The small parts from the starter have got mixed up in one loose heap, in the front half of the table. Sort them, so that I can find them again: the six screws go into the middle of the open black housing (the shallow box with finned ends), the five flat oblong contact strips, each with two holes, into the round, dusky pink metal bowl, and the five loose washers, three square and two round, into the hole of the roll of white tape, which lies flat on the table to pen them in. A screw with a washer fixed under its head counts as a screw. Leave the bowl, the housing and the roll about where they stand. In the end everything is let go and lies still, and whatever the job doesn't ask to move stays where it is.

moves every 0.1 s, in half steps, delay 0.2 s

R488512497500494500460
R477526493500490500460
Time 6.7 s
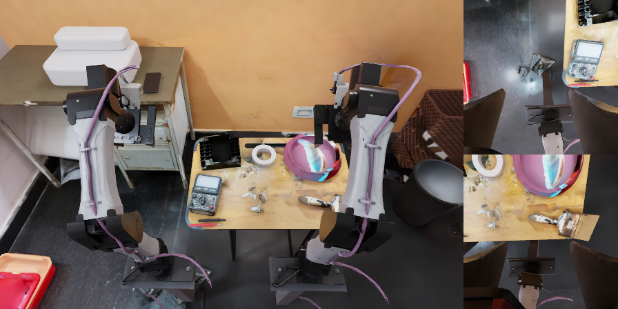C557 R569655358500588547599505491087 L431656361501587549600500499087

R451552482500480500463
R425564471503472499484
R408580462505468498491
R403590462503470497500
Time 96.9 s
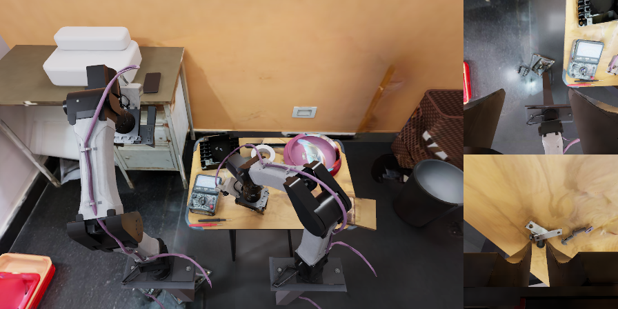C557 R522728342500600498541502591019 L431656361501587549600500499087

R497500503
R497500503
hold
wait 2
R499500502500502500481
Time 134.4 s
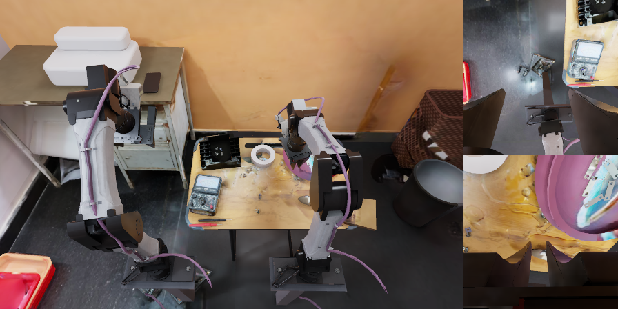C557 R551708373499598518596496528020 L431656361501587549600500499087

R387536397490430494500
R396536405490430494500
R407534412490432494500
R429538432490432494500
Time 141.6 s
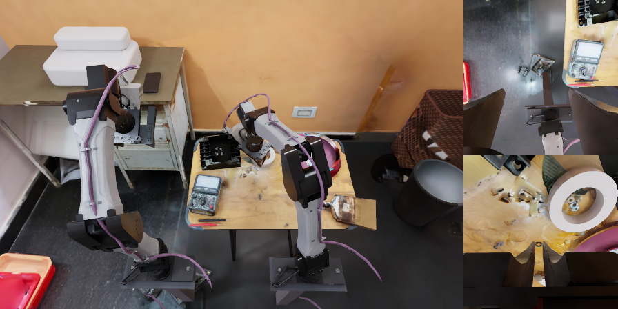C557 R523713386493599513570495571010 L431656361501587549600500499087

R517576548498550506491
R509576515496538505491
R510570498493528501491
R514558488489518500491
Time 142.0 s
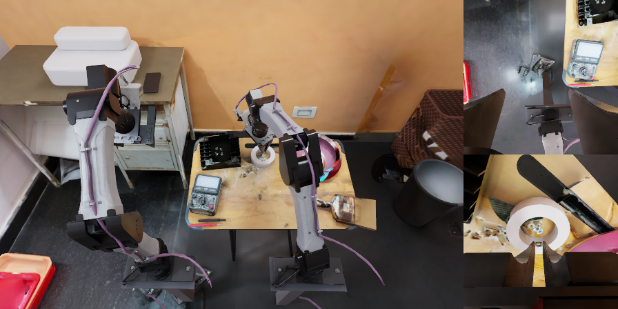C557 R527718400493598519585496553010 L431656361501587549600500499087

R515544491490512498491
R515536495490508498491
R515536495491506496491
R517536496491504496491
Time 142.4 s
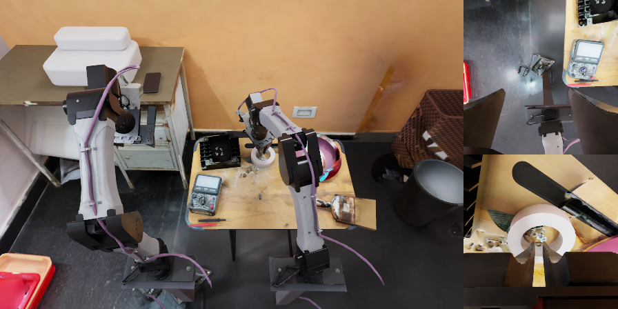C557 R526721400493598519589497546010 L431656361501587549600500499087

R517534496491504496491
R514528497493504497491
R509514499
R504504500
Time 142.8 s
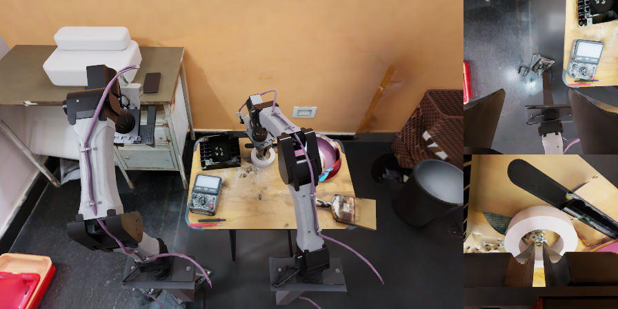C557 R527725399494598516589498545010 L431656361501587549600500499087

hold
hold
R502498501500500500514
R502496501500500500505
R501480503506500502500
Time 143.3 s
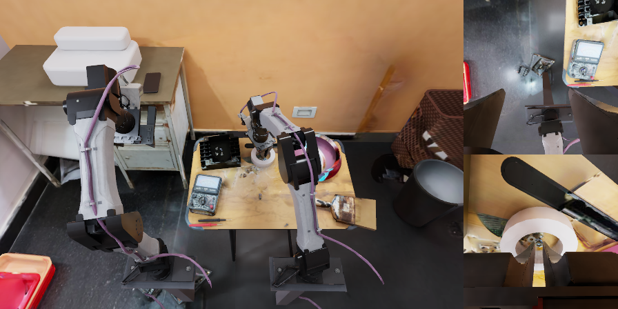C557 R528726399494599515590498544011 L431656361501587549600500499087

R500462504510500502500
R498438504514498504500
R498414504519498506500
R492412458517508505500
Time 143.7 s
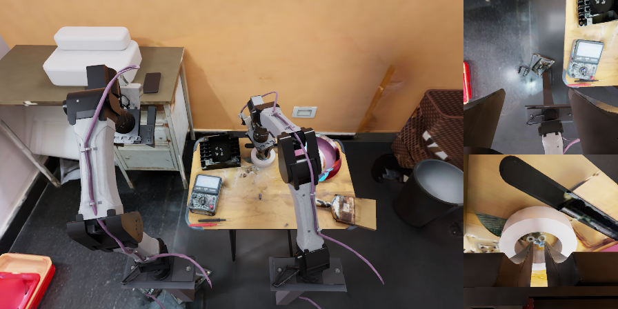C557 R528726399495599515590498544015 L431656361501587549600500499087

R486424408511518505500
R481450369500534504500
R469470351495546507500
R465486345492554508500
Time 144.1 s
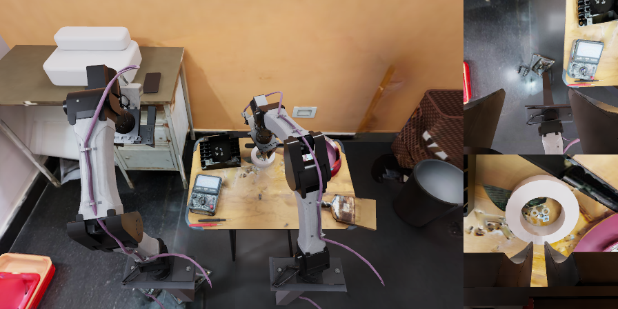C557 R529718389495598518592498538015 L431656361501587549600500499087

R469494344492560508500
R471496356494564508500
R473496367494566508500
R474506396494566508500
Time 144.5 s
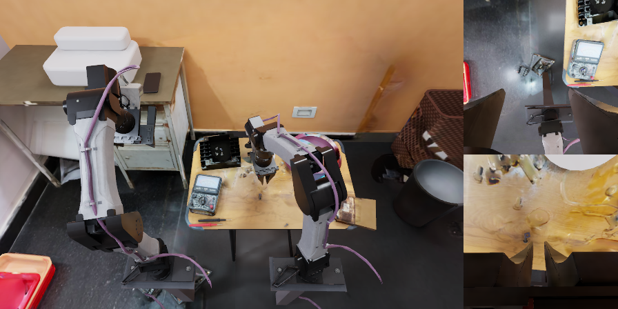C557 R526718361498600510599500514015 L431656361501587549600500499087

R474518418492566510500
R477526451494552508500
R477526473496536509500
R479510489501518509500
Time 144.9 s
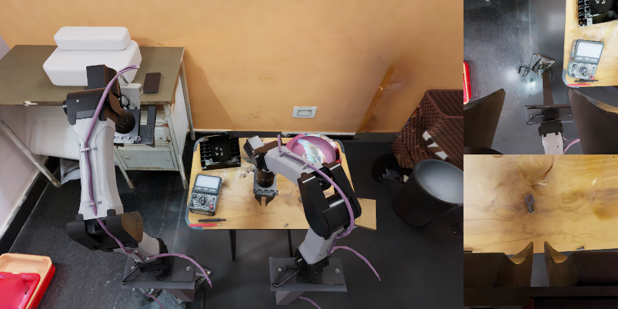C557 R525721343501600504598500482015 L431656361501587549600500499087

R482502490501508507500
R484498491502502505500
R486496492
R488496493502498505500
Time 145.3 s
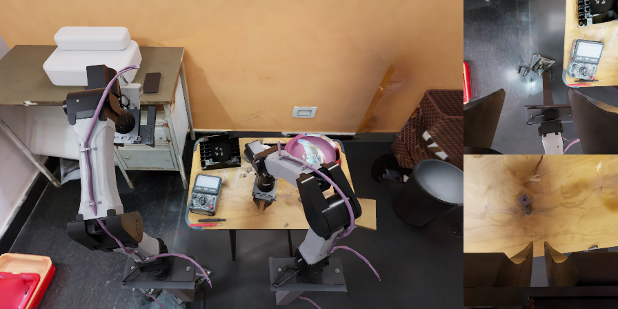C557 R524724341500600503595501470015 L431656361501587549600500499087

R488496493502496505500
R490494494502496505500
R492492499
R496494500
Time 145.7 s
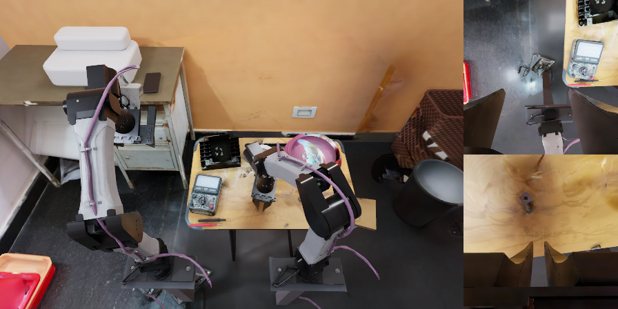C557 R523724341499600503595501470015 L431656361501587549600500499087

hold
hold
hold
hold
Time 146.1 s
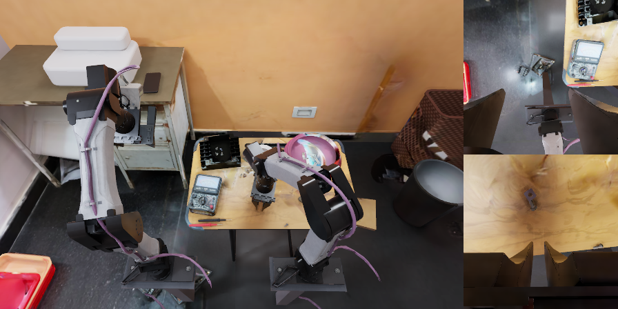C557 R522724340498600504596503471015 L431656361501587549600500499087

R514496493500510500505
R528492484500520500505
R559484468501538503500
R585478457501554503500
R594476450499562502500
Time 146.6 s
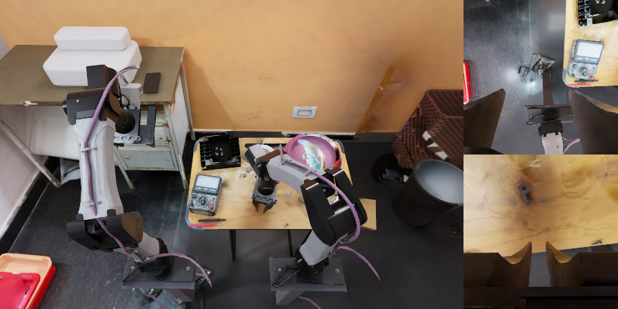C557 R524723338497600505594505467019 L431656361501587549600500499087

R590480451499564502500
R574500462499564502500
R560516471499564502500
R536528480496548500500
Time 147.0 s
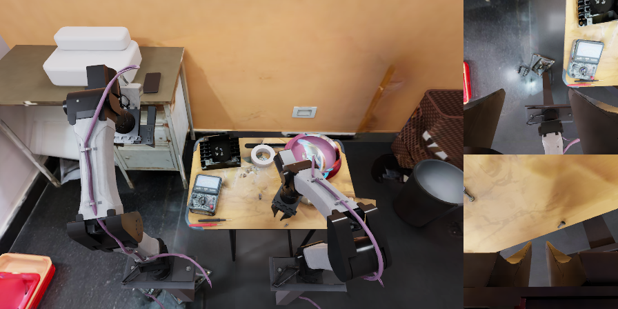C557 R538719329497600508579507439019 L431656361501587549600500499087

R518530492496534500500
R509520499497520501500
R507510499496514500500
R507506499496510500500
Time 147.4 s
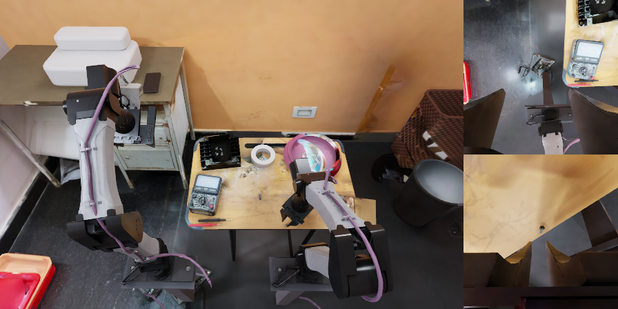C557 R543722326498600509564508424019 L431656361501587549600500499087

R506504500496508498500
R506504500496506498500
R506504500496506498500
R504504500
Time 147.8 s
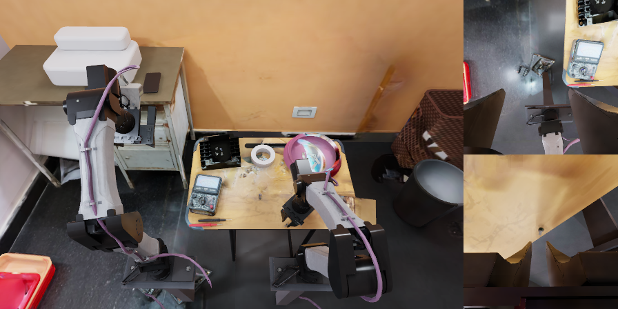C557 R543723326498600509562508422019 L431656361501587549600500499087

R503502499
R502500501
hold
hold
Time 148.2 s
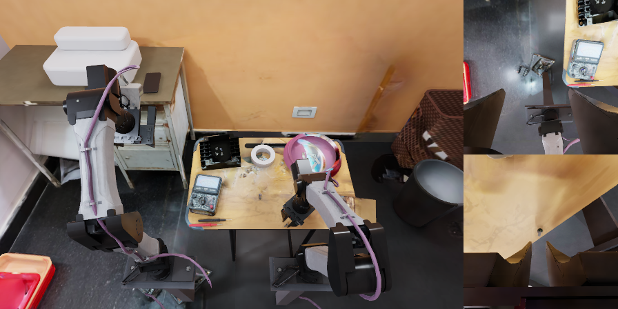C557 R543723325498600508560507420019 L431656361501587549600500499087

hold
hold
R507506505
R513514510498500499500
R510522508493498497500
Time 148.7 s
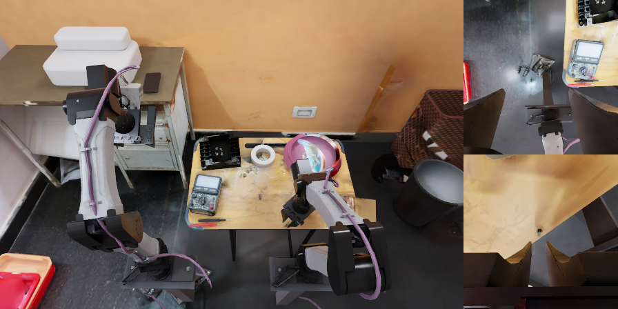C557 R544724325498600507560507420019 L431656361501587549600500499087

R504526502488496497500
R502524501491494496500
R501520503493494497500
R501512503497494497500
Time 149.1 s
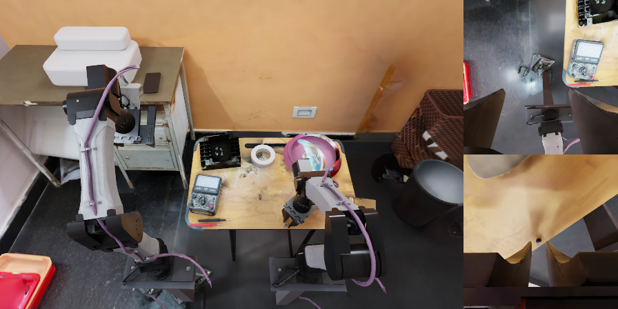C557 R545727326499600502558502418019 L431656361501587549600500499087

R504504502499494497500
R504504502
R504504502
R502504501502494496500
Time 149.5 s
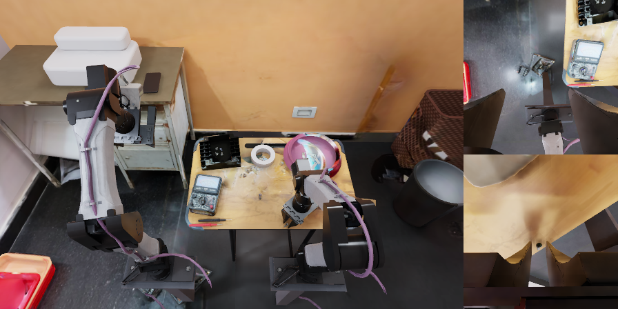C557 R545728326499600499558500419019 L431656361501587549600500499087

R502504501502494496500
R504504502
R504504502
R504504502
R504504502
R504504502
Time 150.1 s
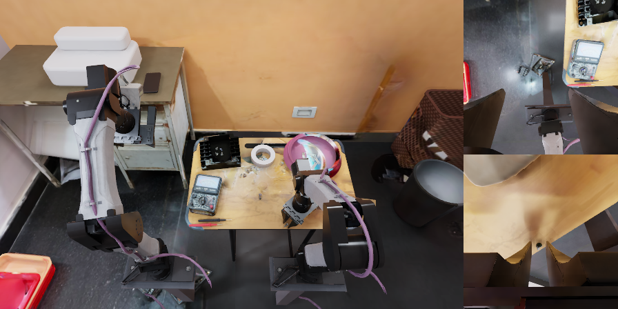C557 R545728326499600499559500419019 L431656361501587549600500499087

R504504502
R504504502
R504504502500498496481
R504504502502498496481
R502504501501500498493
R502504501501500498494
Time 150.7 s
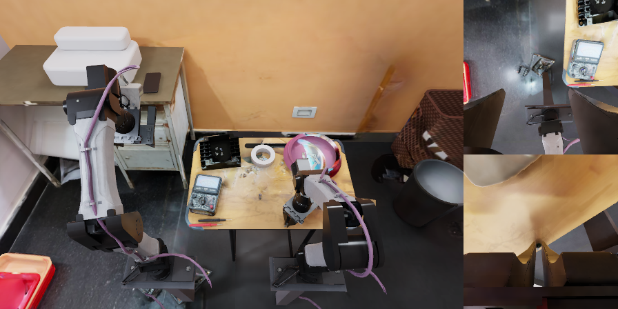C557 R545728326499600499559500420007 L431656361501587549600500499087

R502504501501500498494
R502504501501500498494
R501504503
R501504503
R502504501
R501504503
R501504503
R501504503
R501504503
R501504503
R501504503
R501504503
R501504503
R501504503
R501504503
R501488507513500501494
R500474511526500504494
R498452516538500507494
R494440515543500511494
R472442532528494510494
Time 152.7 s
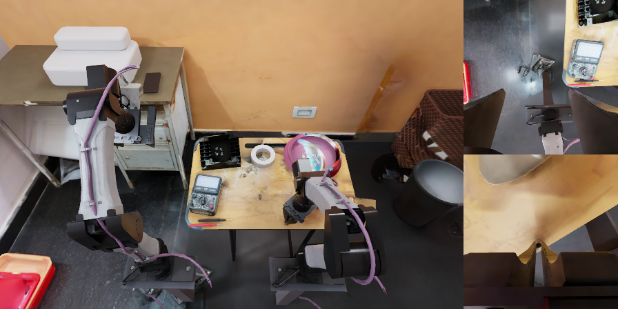C557 R545726328499600508560507420007 L431656361501587549600500499087

R447452543512486507494
R416460573507476505494
R397464598510472502494
R389466610514470502494
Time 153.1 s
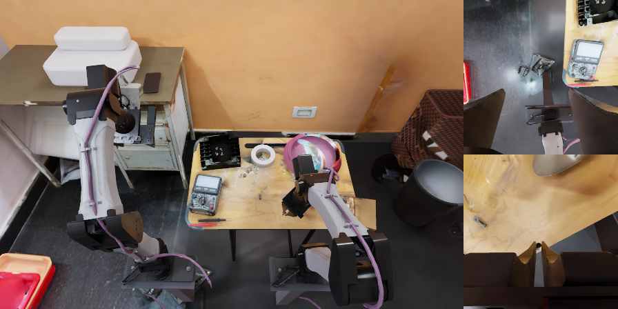C557 R541719335496597523565520426007 L431656361501587549600500499087

R391470611513470499494
R394470610513470499494
R391470611514466497494
R391468611514464497494
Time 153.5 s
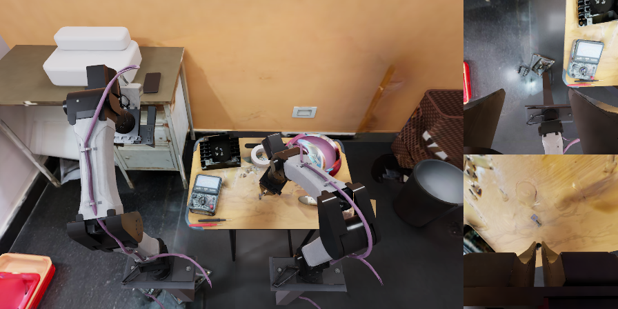C557 R524716353491596526577523441007 L431656361501587549600500499087

R392468609515462495494
R395474606515460495494
R396478604513458495494
R397484602513456495494
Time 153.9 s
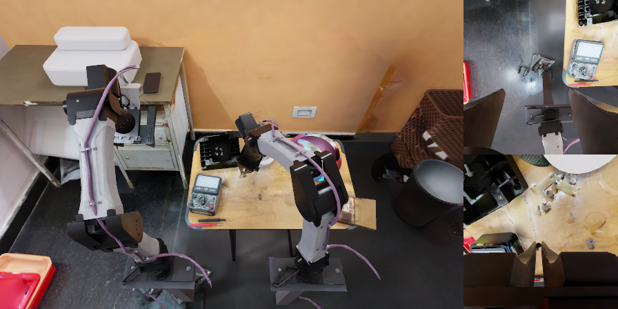C557 R506713374486594531587526458007 L431656361501587549600500499087

R397486602515456495494
R414508583518460499494
R428528565522466505494
R457548530509474499494
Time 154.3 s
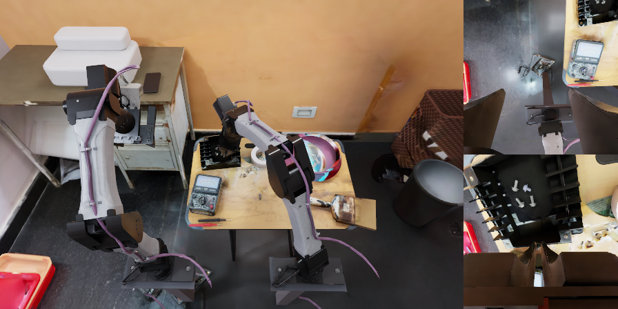C557 R490713393482592534594526479007 L431656361501587549600500499087

R477556503495482496494
R484546491493488497494
R485532489494492500494
R483510493497494501494
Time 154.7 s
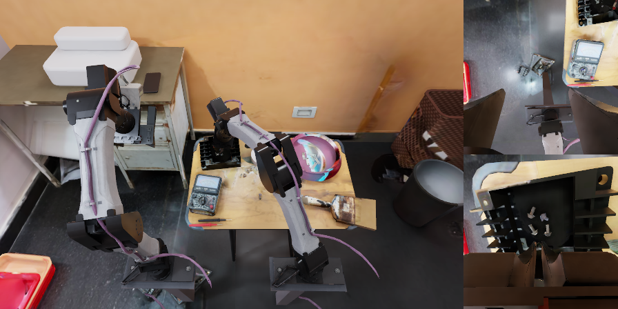C557 R485723400480591536596525490007 L431656361501587549600500499087

R484504491497494503494
R484500491498494504494
R483496493498494504494
R484496491498496504494
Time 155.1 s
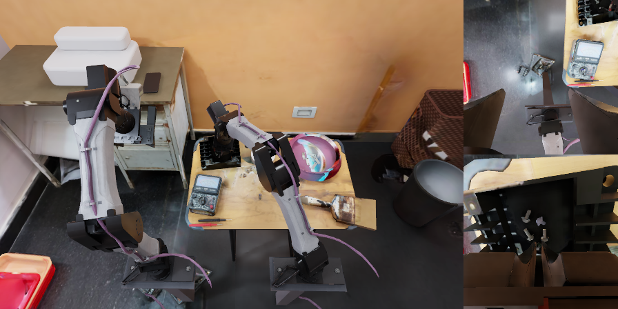C557 R485726400481592535597523491007 L431656361501587549600500499087

R484496491498496504494
R486496492
R490496494
R494496498
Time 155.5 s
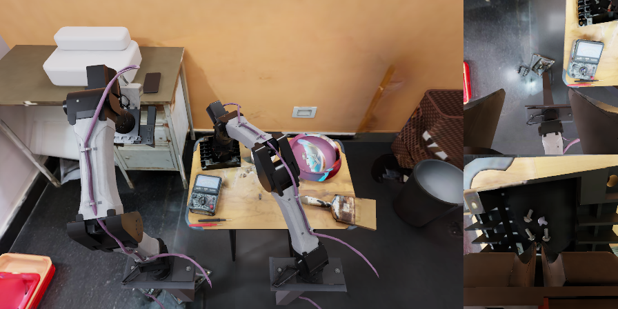C557 R484726400480592535597524492007 L431656361501587549600500499087

R498496499
hold
hold
hold
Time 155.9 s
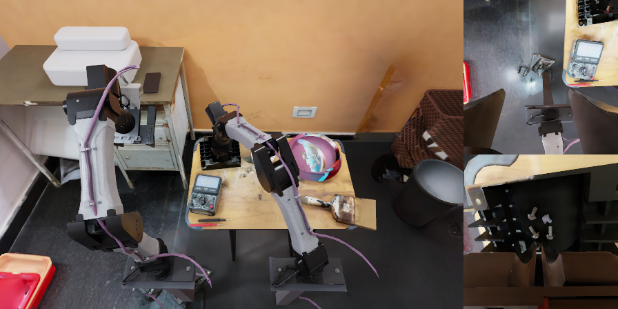C557 R483726399479592534597525493007 L431656361501587549600500499087

hold
R499496502500500500514
R499494502500500500511
R498472504505500504508
R498454504508500506500
R499424502512500507500
R499394502517500511500
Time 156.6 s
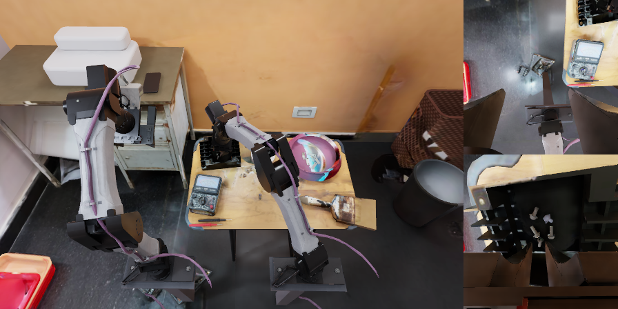C557 R483725399479592534597525493018 L431656361501587549600500499087

R528398468512498507500
R556420437506498502500
R585454405494494493500
R598476394486492488500
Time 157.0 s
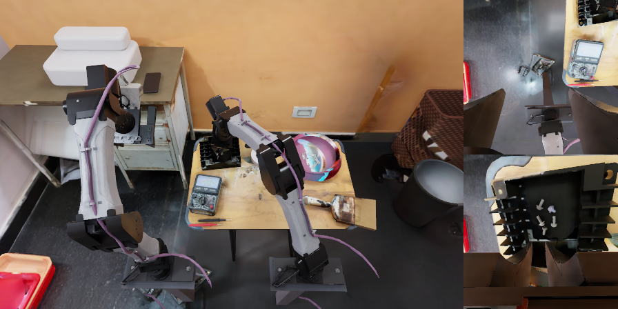C557 R485715397476589538596528495018 L431656361501587549600500499087

R607492388481490483500
R612500393483490484500
R607514393483490484500
R605524392481488483500
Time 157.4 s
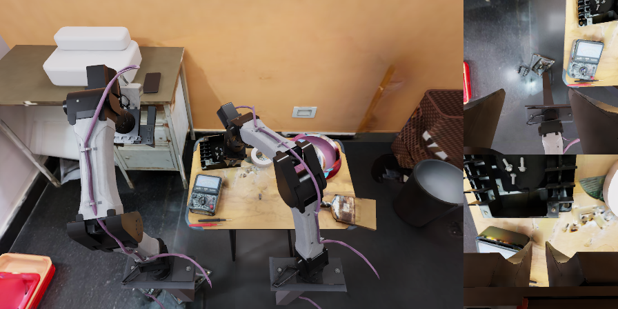C557 R498712378481594528598520497018 L431656361501587549600500499087

R596530399481488483500
R588530409481488483500
R570534431481488483500
R557538450479488483500
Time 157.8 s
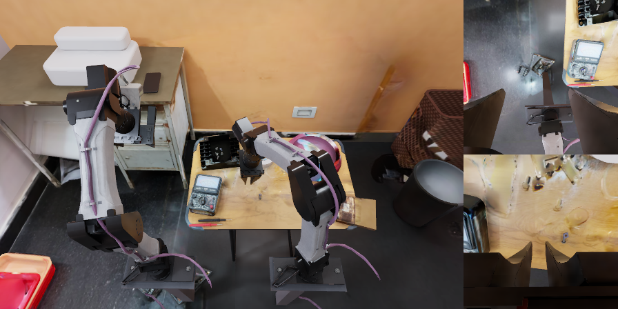C557 R513716361489598515599511501018 L431656361501587549600500499087

R542538472486492488500
R535542484488496488500
R529536488491498490500
R523526492494500493500
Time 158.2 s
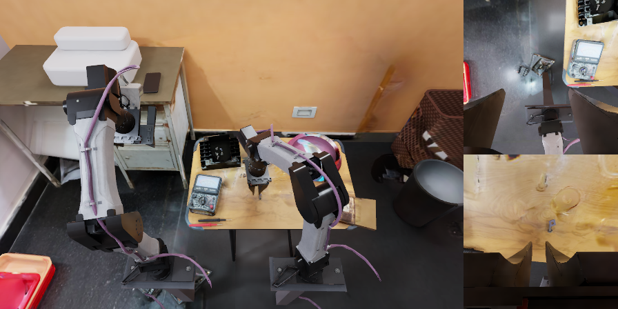C557 R519720354494600506600506506018 L431656361501587549600500499087

R522516494498502495500
R522514494498502495500
R523514492496502494500
R523514492496502494500
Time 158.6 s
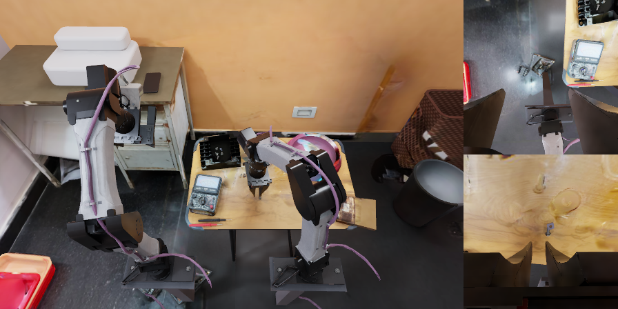C557 R520722354495600504600505507018 L431656361501587549600500499087

R518510494498502495500
R510508496
R504504500
hold
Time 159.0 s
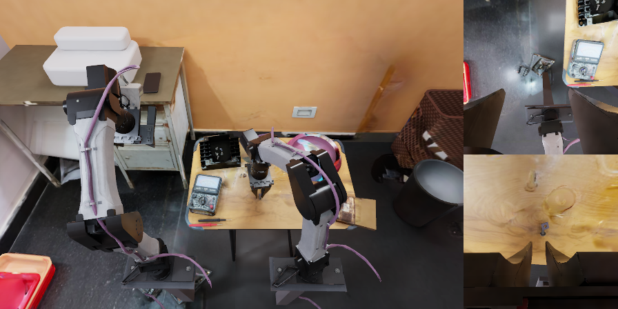C557 R522723353497600503600503506018 L431656361501587549600500499087

hold
hold
hold
hold
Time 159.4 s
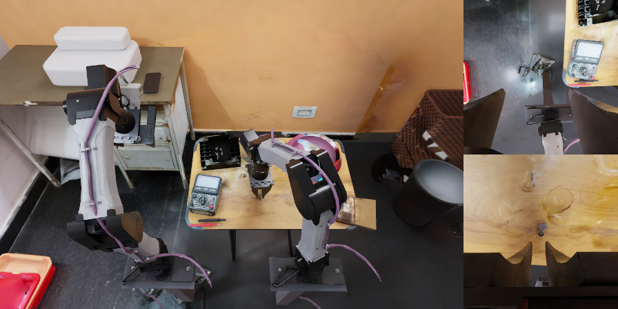C557 R522724353498600503600502506018 L431656361501587549600500499087

R505514504498500499500
R508530508494500498500
R509532504493500497500
R504526500493498497500
R500512500
R497504501
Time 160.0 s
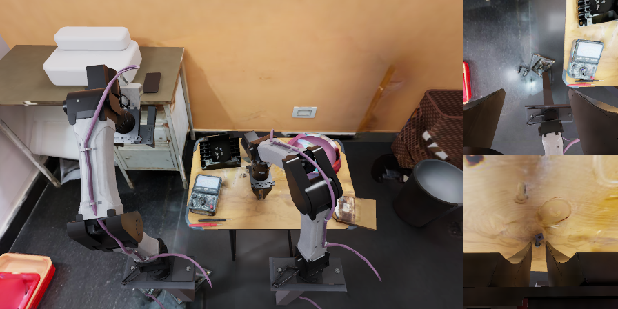C557 R524728354499600500600501506018 L431656361501587549600500499087

R497504501
R497504501
R499504502
R497504501
R497504501
R497504501
R497504501
R497504501
R497504501
R497504501
R497504501
R497504501500500500482
R497504501500500500482
R496504500499500502494
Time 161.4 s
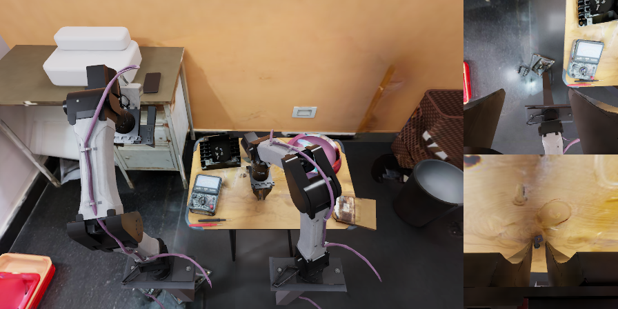C557 R524728354500600500600500506012 L431656361501587549600500499087

R494504498499500502494
R494504498499500502494
R495494502503500503494
R493486506507500505494
